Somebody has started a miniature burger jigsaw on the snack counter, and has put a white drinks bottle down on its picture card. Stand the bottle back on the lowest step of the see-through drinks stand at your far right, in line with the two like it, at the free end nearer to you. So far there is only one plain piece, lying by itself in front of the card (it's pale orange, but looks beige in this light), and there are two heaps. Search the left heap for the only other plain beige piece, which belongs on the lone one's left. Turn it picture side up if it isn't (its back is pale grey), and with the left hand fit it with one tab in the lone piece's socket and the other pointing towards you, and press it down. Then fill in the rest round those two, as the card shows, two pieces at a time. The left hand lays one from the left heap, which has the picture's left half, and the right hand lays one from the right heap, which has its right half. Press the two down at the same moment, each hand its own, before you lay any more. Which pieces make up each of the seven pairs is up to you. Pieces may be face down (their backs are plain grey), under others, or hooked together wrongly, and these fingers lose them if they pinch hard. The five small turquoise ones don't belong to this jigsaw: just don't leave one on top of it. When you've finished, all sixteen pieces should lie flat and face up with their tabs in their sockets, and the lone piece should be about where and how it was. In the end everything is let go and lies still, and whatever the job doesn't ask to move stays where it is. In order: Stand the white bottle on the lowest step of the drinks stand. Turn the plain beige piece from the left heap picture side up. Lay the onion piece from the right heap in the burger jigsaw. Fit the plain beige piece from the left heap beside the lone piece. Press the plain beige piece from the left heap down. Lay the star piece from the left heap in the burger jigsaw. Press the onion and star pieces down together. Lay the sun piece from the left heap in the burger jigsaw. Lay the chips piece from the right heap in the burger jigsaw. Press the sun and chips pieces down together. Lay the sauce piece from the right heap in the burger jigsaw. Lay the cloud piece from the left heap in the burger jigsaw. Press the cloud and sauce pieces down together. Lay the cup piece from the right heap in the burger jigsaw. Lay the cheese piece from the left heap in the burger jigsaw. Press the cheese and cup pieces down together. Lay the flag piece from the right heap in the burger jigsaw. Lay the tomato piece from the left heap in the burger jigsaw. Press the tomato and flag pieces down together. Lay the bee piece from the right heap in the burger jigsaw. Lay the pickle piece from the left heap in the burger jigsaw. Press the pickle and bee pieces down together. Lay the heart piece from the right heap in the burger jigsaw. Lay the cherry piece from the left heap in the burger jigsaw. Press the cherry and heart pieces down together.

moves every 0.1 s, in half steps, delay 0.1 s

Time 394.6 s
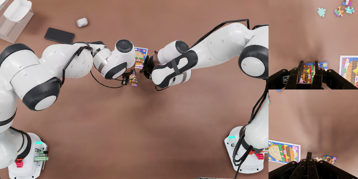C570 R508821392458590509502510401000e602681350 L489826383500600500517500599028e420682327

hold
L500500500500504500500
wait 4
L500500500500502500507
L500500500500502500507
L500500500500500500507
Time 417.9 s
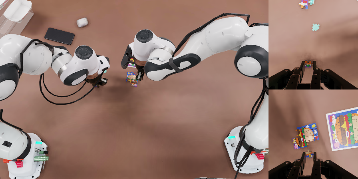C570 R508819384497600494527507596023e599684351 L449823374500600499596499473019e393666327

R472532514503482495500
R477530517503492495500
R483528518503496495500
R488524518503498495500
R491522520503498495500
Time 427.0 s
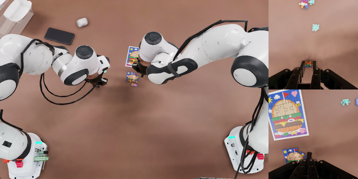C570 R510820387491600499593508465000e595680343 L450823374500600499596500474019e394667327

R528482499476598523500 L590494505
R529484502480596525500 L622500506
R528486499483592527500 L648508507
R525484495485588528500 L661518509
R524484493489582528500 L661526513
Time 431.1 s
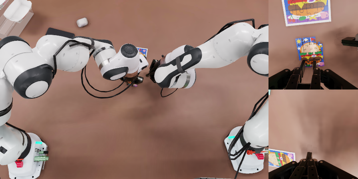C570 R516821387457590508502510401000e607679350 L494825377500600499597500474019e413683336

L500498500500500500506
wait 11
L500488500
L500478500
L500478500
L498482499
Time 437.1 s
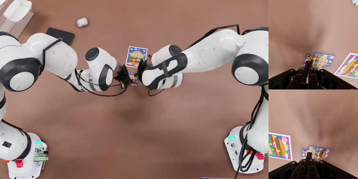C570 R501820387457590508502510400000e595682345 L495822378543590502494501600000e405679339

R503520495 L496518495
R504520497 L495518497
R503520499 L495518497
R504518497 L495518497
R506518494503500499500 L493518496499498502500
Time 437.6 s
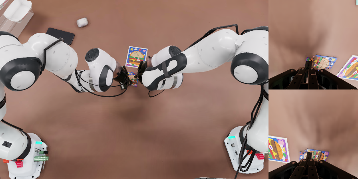C570 R501823386457590507502508400000e594683346 L495824378543590501495502600000e405680340

R508518493501500498500 L492518494
R509518491 L492518494
R508514493 L493516496
R507512495 L495512497
R507512495 L495512497
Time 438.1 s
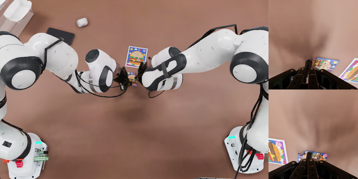C570 R501824385457590506502508400000e594684347 L494825377542591500494502600000e405681341

R507512495 L495512497
R507512495 L495512497
R507512495 L495512497
R505500498 L496500500
R504486502504498500500 L497486501502500501500
R503474504 L498474504
R501464507 L499462506
R501456507501498498500 L499456506
R501450507498496499500 L497450505
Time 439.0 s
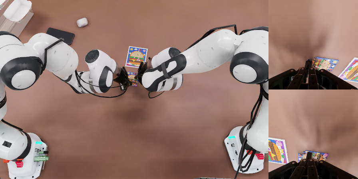C570 R501824385457590508501509400000e594683346 L494824377543591501494501600000e405681341

R502444505494496499500 L494444503
R502438505492494498500 L488440501499498502500
R501436507489494499500 L485438499
R499434506488494498500 L482436495501498503500
R498438508489496499500 L480440494
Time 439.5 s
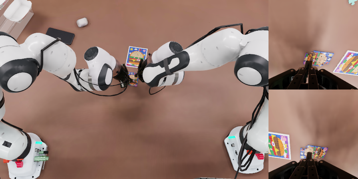C570 R501818386457590502505505400000e596680343 L495819379543590502495500600000e404678338

R497444505491496500500 L481444492
R498456504494498499500 L483454493496496503500
R499466502 L488464493496494503500
R501472503 L489472494496494503500
R500476504 L490476493496496503500
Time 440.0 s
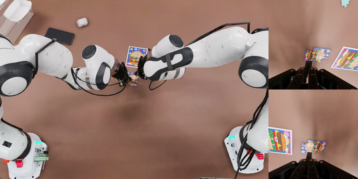C570 R501813386458591498507501400000e598677341 L494814379543590503495498600000e402674334

R498476504 L492476494496496503500
R498476504 L492476494
R497482501 L493476496
R498490499 L496480495
L497488496
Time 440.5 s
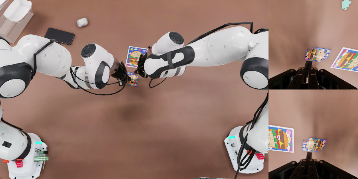C570 R501810387458591497507500400000e599675339 L493812379543590503494500600000e401673333

R501504498 L499496497
R503506499 L500504500
R503506499 L501508503
R503506499 L503508504
R503506499 L503506504
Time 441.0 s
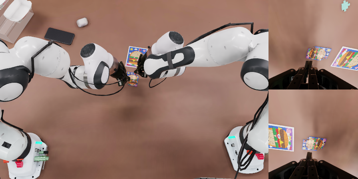C570 R501809387458591497507500400000e599675339 L492810378542591503493500600000e401671330

R503506499 L505506503
R501506498 L505506503
R500504500 L505506503
L505506503
L505506503
L505506503
L505504503
L504502505
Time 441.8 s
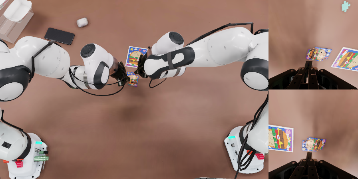C570 R501810386458591497507500400000e599675339 L492811377542591503494500600000e401671330

L504500505
L504498505
L503498504
hold
hold
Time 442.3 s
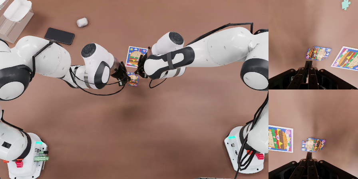C570 R501810386458591497507500400000e599675339 L493811378542591502494500600000e401672331

hold
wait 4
R507500504501492494500 L484500512501506507500
R516500508502484488500 L472500523500512513500
R527500512503474477524 L450500539499518522526
R534496513504466468524 L439494551497522526527
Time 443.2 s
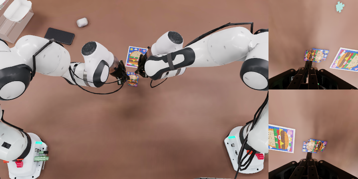C570 R502811387461592497512502401001e599675339 L490813381539592502498499600001e401672331

R542492518509458462522 L423486563500524530525
R549486519513454459509 L415480570500524530513
R561484526516450457500 L405480576502526530500
R573482528519448456500 L401484579502526530500
R588482536517444468500 L405494576505528530500
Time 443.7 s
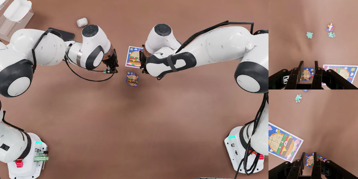C570 R511813392486599498542504409024e596676337 L474814396520598498514499599027e401673333

R599482539513440480500 L411504573506530531500
R612484544507434490500 L433522557504528527500
R628486546506430494500 L453536545504526522500
R630490540504428497500 L478546529501520514500
R623494534502428501500 L491550518500514509500
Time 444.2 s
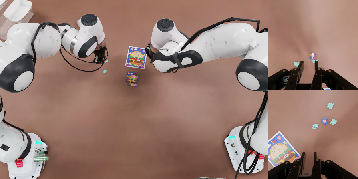C570 R527814402496600503574505433024e599675338 L457817409503600500527499596027e400674336

R603500523501428503500 L502544510498510504500
R587506515501430503500 L505534507499508502500
R566514508501446503500 L509518509502508501500
R551520502501458503500 L510506507503508499500
R534526496501474503500 L510496507503508499500
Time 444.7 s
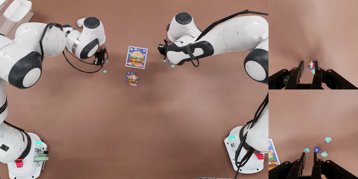C570 R545817410495600502595506468024e606674343 L455825409500600499530501596027e403679340

R522534493499484502500 L508492506503508499500
R512534490499492502500 L508492506503506499500
R508532493 L509492505503506499500
R506520494 L507494504
R507510495 L504494500
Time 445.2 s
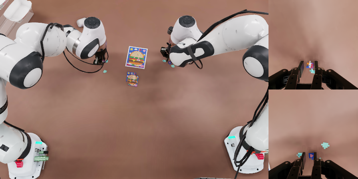C570 R548823410494600502597507475024e606676345 L455825410500600500532500595027e404679340

R506500497 L503496499
R508494498
R508494498
R508494498
R506494497 L502498496
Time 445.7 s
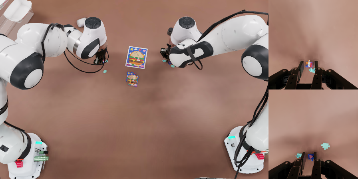C570 R548824410493600501597507476024e606677346 L456825411500600500533500594027e404679340

R506494497 L502498496
R505494496 L502498496
R505494496 L502498496
R503494495 L502498496
R503494495 L502498496
